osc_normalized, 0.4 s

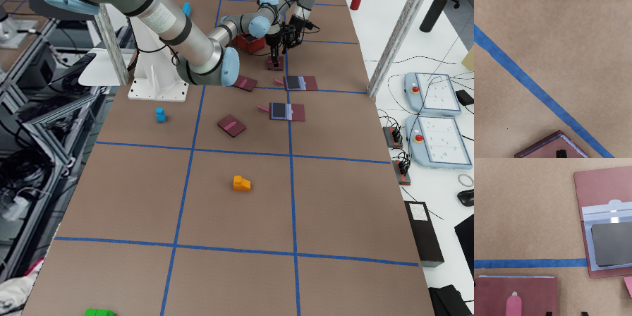R 540 114 56, 21 -1 -98, -5 -100 0, 31. L 584 223 42, -32 -35 -88, 73 -68 0, 0. Camera 407 -1153 1001, -2 59 -81, 100 6 1

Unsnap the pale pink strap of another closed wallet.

[-0.026, 0.109, 0.012, 0.000, 0.000, 0.000, 0.28, 0.000, 0.000, 0.000, 0.000, 0.000, 0.000, 1.00]
